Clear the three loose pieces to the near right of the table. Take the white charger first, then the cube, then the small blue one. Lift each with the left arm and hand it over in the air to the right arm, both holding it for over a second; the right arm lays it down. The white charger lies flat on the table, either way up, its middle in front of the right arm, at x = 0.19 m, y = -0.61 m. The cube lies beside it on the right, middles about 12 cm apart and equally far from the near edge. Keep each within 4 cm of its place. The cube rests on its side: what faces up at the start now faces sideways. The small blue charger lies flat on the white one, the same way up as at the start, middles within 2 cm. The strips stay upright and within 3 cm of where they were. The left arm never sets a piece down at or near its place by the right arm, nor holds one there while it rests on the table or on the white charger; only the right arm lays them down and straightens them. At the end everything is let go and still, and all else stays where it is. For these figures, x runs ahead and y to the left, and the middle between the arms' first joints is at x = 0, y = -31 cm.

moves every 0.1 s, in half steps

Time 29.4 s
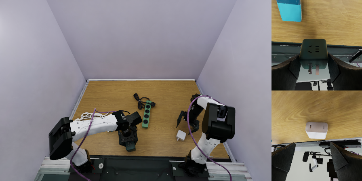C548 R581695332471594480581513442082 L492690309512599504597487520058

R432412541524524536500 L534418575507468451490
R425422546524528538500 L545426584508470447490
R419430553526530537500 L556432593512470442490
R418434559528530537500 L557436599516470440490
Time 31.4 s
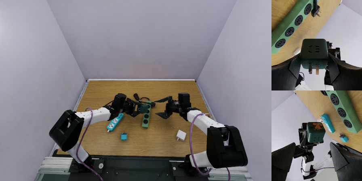C548 R536670362430549552509578438082 L511676365567554550519421559058

R479454532523508510500 L515436547519492474490
R481458530523508510500 L513438543520492476490
R479462526521506508500 L513440543520492476490
R476466523521506508500 L513442545520492476490
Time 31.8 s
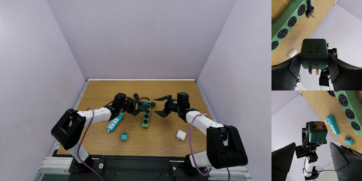C548 R534668364431545556504580441082 L512675368569550553513420558058

R476464525521506508500 L513444545520492476490
R480466522519506508500 L511444543520492478490
R484470520517504506500 L508442537520494480490
R490472517517502506500 L506442534518496482490
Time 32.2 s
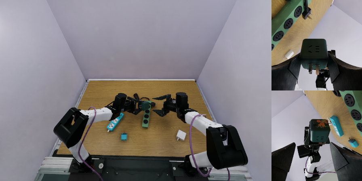C548 R532666366431542560501582443082 L513675370569547555509419558058

R489476513515502504500 L505442530518496484490
R489478511512500503500 L503446528519496486490
R491480511512500503500 L505446528519498486490
R491480509512498503500 L505446526519498486490
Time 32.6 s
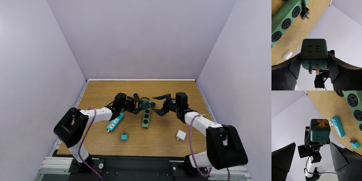C548 R532665366431540561500584445082 L513674371570545556507418557058

R495482509510500501500 L505450524517498486490
R497490506506500501500 L506456519515498488490
R498496504 L505464513511500493490
L507474509508500495490
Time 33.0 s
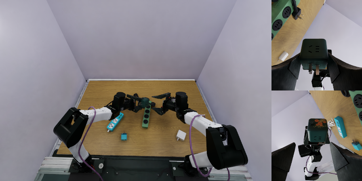C548 R531663367431537562499586448082 L513670373571540559503415553058

L505482506
L503486506
L500494502
hold
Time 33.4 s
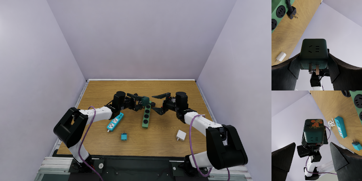C548 R531663367431536562499586449082 L514668374571537560502414551058

hold
hold
hold
hold
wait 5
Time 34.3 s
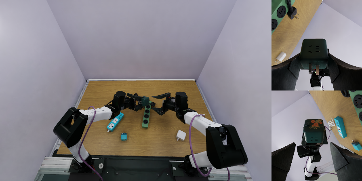C548 R531663368431537562499586448082 L514668374571538560502415552058

hold
hold
hold
R480504504
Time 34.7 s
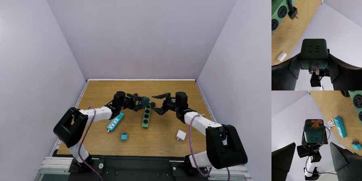C548 R531664367431537562499585448082 L513668374571538559502415552058

R465506508
R463506510
R464498518
R473486525510502501500
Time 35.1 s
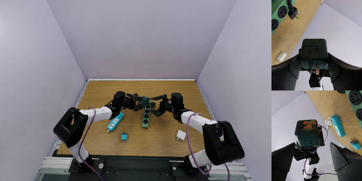C548 R526668367430541559501583444082 L513668374571538559502415552058

R475482529512502501500
R476482525512502501500
R482482520510502501500
R484484518510502501500
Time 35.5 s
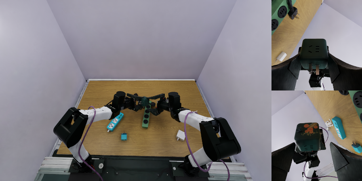C548 R523668369430541559501583444082 L513668374571538559502415552058

R484484520510502503500
R482484520510502503500
R484486520510502503500
R488480517510502503500
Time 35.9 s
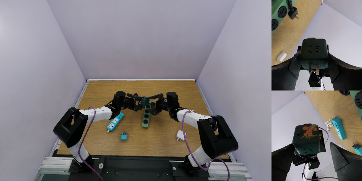C548 R521670370430541559501583444082 L513668374571538559502415552058

R492478515512502503500
R495476513510502501500
R495478511510502501500
R495478511510502501500
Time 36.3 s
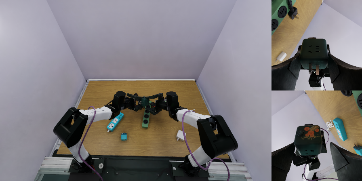C548 R520669371430540560501583445082 L513668374571538559502415552058

R497482508508500501500
R497482506508500501500
R499484506508500501500
R498490504
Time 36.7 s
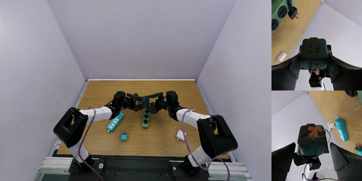C548 R520667372430538561500585447082 L513668374571538559502415552058

R500494502
hold
hold
hold
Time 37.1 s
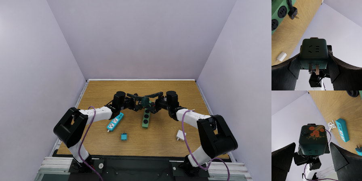C548 R520667372430537561500585448082 L513668374571538559502415552058

R500500498500500500462
R500500498500500500462
R500500498500500500472
R500498500500500502488
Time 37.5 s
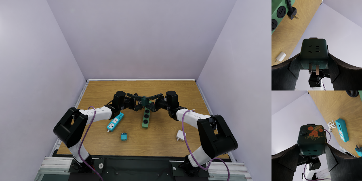C548 R520667372431538561500585448057 L513668374571538560502415552058

R500498500500500500487
R500498500500500500487
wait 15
L500502498500500500526
L500502498500500500526
L500502498500500500523
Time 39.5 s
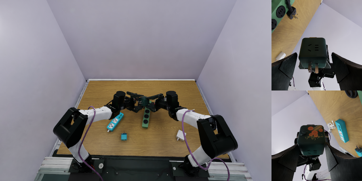C548 R520667372431538562500585448058 L513667374571537560501414552082

L502504498
L502508498
L502508500
L500506500
R520500498498498496490 L475504491497506506500
R540502498495496490490 L450500481495512513500
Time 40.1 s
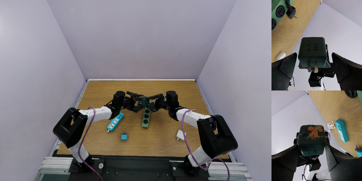C548 R520667372431539561501585447058 L513667374571538559502414552082

R567504487488494483490 L434502467492520523500
R586504477486492477490 L427510454489526531500
R577508468486490477490 L446526447485528532500
R571516452483486476490 L462538442482532534500
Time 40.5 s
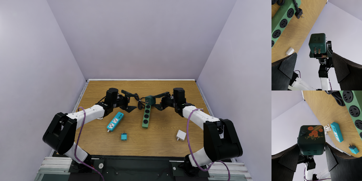C548 R532666373436547561508582444058 L502665370571546553515416552082

R570528440479482472490 L470538443482532534500
R568532440477482474490 L472530447485530530500
R574528436475484475490 L472524445485530530500
R573526430475482475490 L472524445485532532500
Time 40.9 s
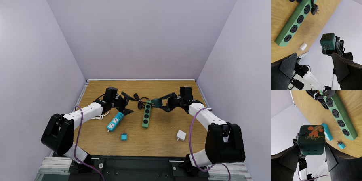C548 R544668368441560554520576438058 L499669364569559542534422553082

R565524431475482476490 L476522448485530530500
R569524426475482476490 L474526446485530532500
R570524422473482477490 L474534442481530532500
R564526425474484479490 L474536446481528530500
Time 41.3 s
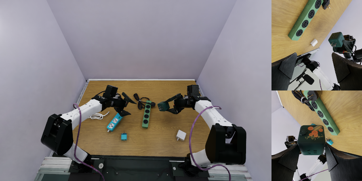C548 R555669362447571547532568434058 L496670359566569532550429550082

R570526424473486477490 L474538444481530532482
R572528422471484473490 L474546442480530534482
R567528426471486475490 L476548446478528535486
R573530426469486475490 L472552445478528537500
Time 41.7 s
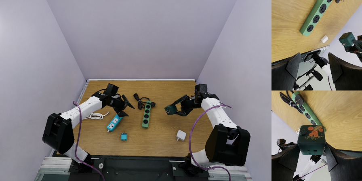C548 R566669356455580541543559431058 L493672354560577522564438545065

R572538422467486475490 L474550442478528539500
R568540424465488478490 L476548442480528536500
R572544422465488478490 L474548440478528539500
R572544422463488478490 L470550441478528541500
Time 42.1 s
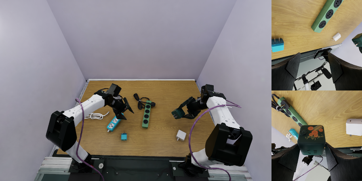C548 R577671350466588533552547429058 L490675348551586511577449539065

R568542424466488480490 L470548445480526538500
R570544424464488480490 L470550441480528538500
R570546422463488478490 L467552439478528541500
R564544425466488482490 L468550445480526538500
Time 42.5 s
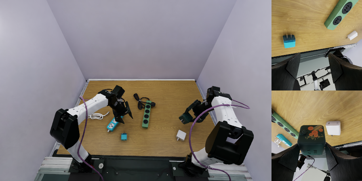C548 R589675343477594525559534427058 L488680342539592502588463531065

R568546424466488480490 L468552443480526540500
R568550424464488480490 L464552444480528540500
R562550425464490482490 L466548445480526538500
R556554426464490486490 L464548448480524538500
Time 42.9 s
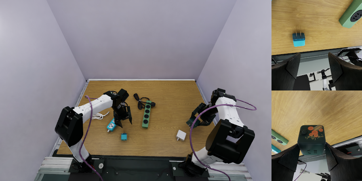C548 R600678338489598517565520427058 L485686336526596494595476521065

R547552429467490489490 L465546451482522536500
R537554432467492491490 L467542453482520534500
R527554437469492495490 L469538457483518530500
R514548444472494499490 L472530463483512526500
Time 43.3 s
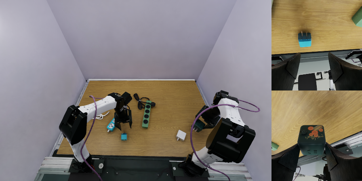C548 R606681334496599512568511427058 L484690333516598490598486513065

R511544449476496501490 L472526465484510524500
R509542451476496503490 L472526465484510524500
R507542451476496503490 L472526463482510524500
R507540451476498503490 L472528463482510524500
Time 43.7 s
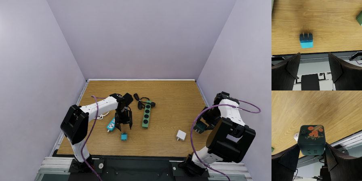C548 R609683333500599510569507428058 L484692332512599490599489509065

R505542451476498503490 L470528463482508524500
R505542449474498505490 L470526463482508524500
R503540449474498505490 L472524463482508522500
R499536454477498507490 L472522463482506522500
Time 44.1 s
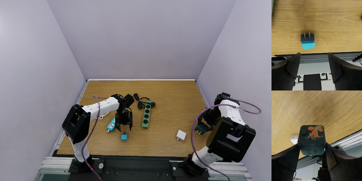C548 R612685332503600508570504428058 L483693331509599489599492507065

R493534454479498508490 L472520467484504520500
R489532457479498508490 L472518467484502518500
R487532457479500510490 L473518469484502518500
R485530457479500510490 L473518469484502518500
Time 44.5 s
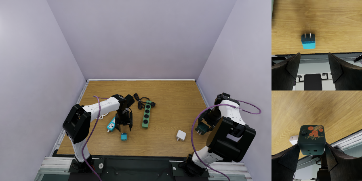C548 R612685331503600508570504429058 L483694331507599488600494506065

R485530457479500510490 L475516469484502516500
R488526461481500508490 L479510474487502513500
R491514471485500506490 L486502483493502507500
R494504483490498503490 L493498493
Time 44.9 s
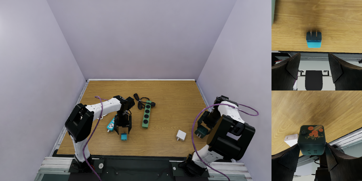C548 R611689327500600501570501428058 L480695327500598482600501505065

R495498490
R495498494
R498498498 L502498504
L502498504
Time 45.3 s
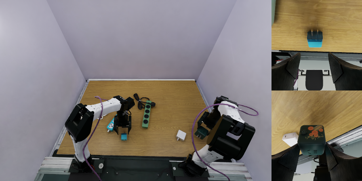C548 R611689326499600499570500429058 L479695327500598481600501505065

L502498504
L502498504
L502498504
L502498504
L502498504
L502498504
L502498504
L502498504
R500514502 L502518504
R502528502502502500490 L502532504
R502530502 L502536504
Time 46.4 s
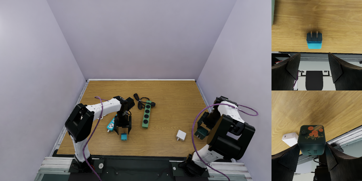C548 R611690326499600498570499429058 L480697327500598482600500505065

R500536500 L500540502500498500500
R502534502 L502540504
R502532502 L500542502
R502530502 L500540502
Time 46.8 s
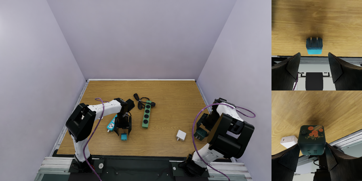C548 R611694326499600498570499429058 L480701327501598482600500505065

R502524502 L500530504
R502524502 L502528502
R502524500 L500528502
R500526498 L500532500
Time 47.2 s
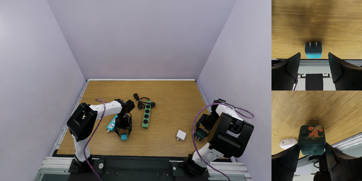C548 R611696326499600498570499429058 L480704327501599483600499505065

R500524498 L498530498
R500518498 L498524498
R502514500 L498518498
R500512498 L498514498
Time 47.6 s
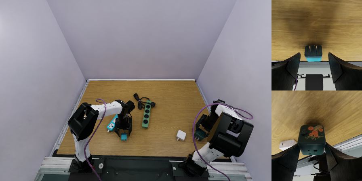C548 R611697326499600498570499429058 L480705327501599483600499505065

R500510498 L498514498
R500510496 L498514496
R500510496 L498512496
R500508496 L498508498
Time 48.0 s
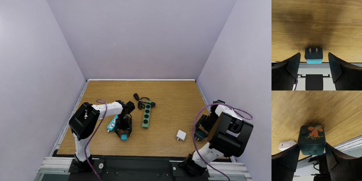C548 R611698326499600498570499429058 L480707327501598482600500505065

R500506498
hold
hold
hold
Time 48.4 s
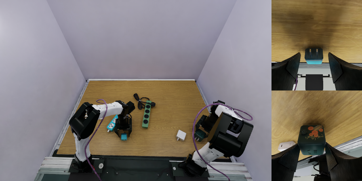C548 R611699326499600499570499428058 L480707327500598482600500505065

hold
hold
R498498500500500502525 L500498500500498500461
R498498500500500502525 L500498500500498500461
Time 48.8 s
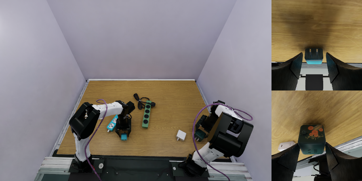C548 R611699326499600499570499428070 L480707327500598482600500505047

R498498500500500500523 L500498500500498500472
L500498500500498500487
L500498500500500500487
L500498500500500500487
hold
R498480500504502504500 L500470502504492496490
R498460502509506505500 L502442502507484491490
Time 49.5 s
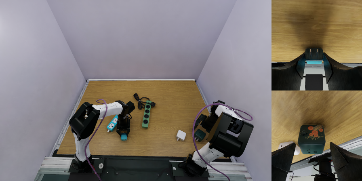C548 R611699325499600499569500428081 L480707327501598482600500506040

R489432509515510508500 L507412509514474484490
R480404518523514512500 L514384517522466478490
R457394533532518513500 L523388526525460473490
R436400537536522516500 L530402533525456471490
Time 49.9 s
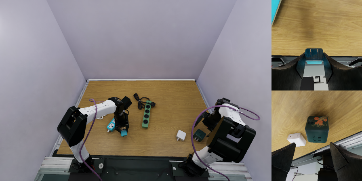C548 R608689328494599508565510425081 L481694330511599494597491520040

R415420537532522521500 L537424540523456469490
R408434542531522523500 L541438546523458469490
R422452539524518520500 L541450542521466474490
R422462539524520520500 L543456548523468471490
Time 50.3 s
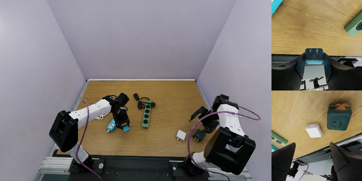C548 R597680332487597522558525422081 L484687335520598505591480537040

R420468539524522520500 L544460550523468471490
R425474536522520518500 L539464546523470473490
R425472546528520517500 L542462552525468473490
R425472554530522517500 L542458556527466471490
